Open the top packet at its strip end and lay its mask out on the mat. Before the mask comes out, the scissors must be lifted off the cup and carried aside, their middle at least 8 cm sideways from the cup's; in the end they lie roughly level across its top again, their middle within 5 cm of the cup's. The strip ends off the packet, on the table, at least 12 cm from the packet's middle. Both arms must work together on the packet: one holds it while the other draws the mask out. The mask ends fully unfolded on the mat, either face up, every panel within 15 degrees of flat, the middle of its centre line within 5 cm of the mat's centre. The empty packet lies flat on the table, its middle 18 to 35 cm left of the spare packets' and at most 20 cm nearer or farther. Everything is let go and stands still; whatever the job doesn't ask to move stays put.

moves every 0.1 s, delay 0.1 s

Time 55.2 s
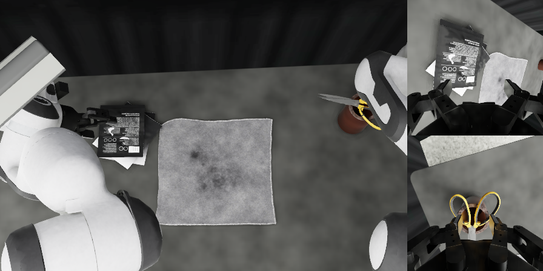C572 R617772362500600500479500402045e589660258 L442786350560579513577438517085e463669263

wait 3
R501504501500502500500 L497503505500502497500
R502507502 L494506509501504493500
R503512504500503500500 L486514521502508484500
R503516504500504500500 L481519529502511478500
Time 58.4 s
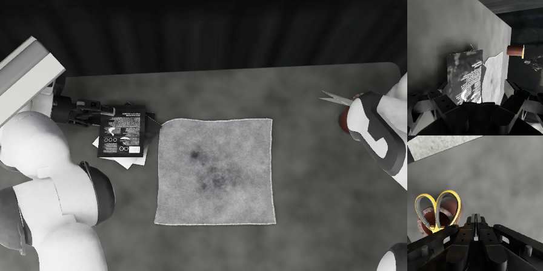C572 R611780337499600499473499404001e587653245 L442804364590543499543410500085e437708285

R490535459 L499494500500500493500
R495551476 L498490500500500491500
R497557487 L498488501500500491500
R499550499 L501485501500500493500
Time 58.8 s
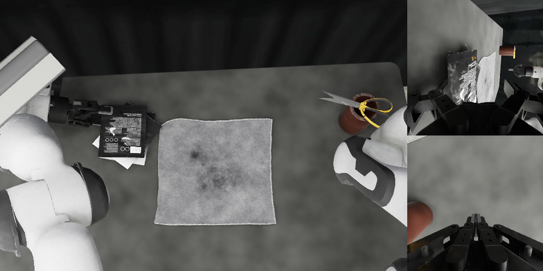C572 R608798325500600499473499404001e587654245 L442801364594533500533406500085e434710284

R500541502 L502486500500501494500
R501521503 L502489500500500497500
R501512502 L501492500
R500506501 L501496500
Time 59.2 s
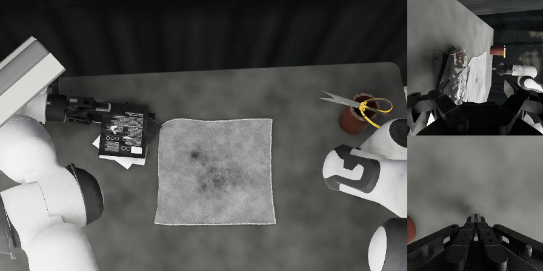C572 R608810325500600500473500404001e588659256 L442797364596528500528404500085e432710284

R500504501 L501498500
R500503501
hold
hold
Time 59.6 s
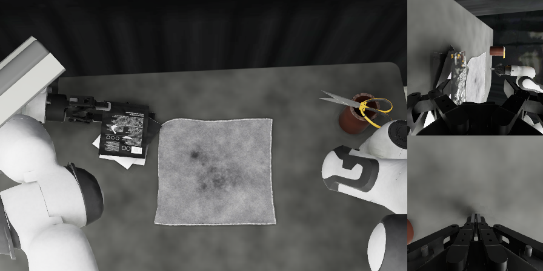C572 R608812325500600500473500404001e588660257 L442796364596528500528404500085e433710284

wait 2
R501492501500500500522 L498503499500500499460
R501484501500500500522 L495505499500500499460
R501464501500500500519 L492509500500501500460
R501450500499500499511 L490511501500501501460
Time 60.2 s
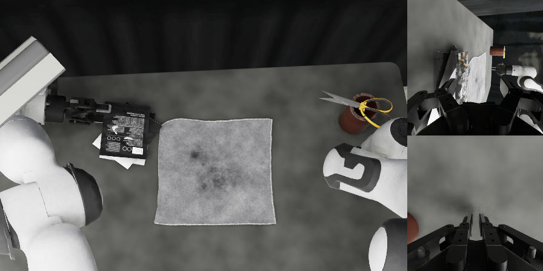C572 R608805326499600501473500404021e587657251 L441798364596528500528404500064e431711284

R501442503 L493511501500501501460
R503443507 L495510500500500500460
R507450520 L497506500500500500460
R510455529 L498504500500500501463
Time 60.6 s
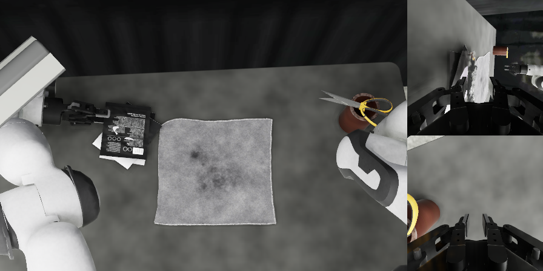C572 R609782330500600501473501404023e586651240 L438802364596529500529404500028e430715284

R511467538 L501495501502501501472
R512477540 L503489500504502500481
R513492542 L507473500508503500490
R513498542 L509464499510503500494
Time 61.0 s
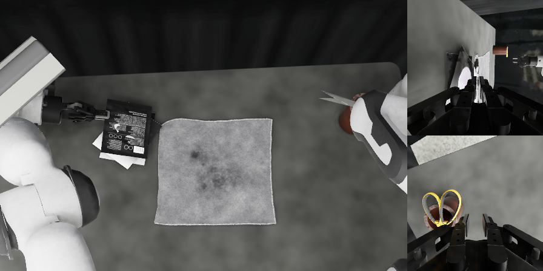C572 R614771347500600500473500404023e587654245 L439798365596529499529404493006e431710283

R512502540 L516459496514504502494
R511501538 L521462494517504503494
R507500527 L532473489521504506494
R505500517 L539480485525504509494
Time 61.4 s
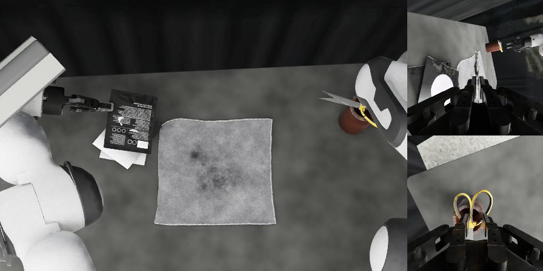C572 R618772362500600500473500404023e588659256 L447782363595532501531411468006e438693278

R502499505 L546485481528504511494
R501498501 L548484481529504511494
L546485481529504511494
L546485482529504511494
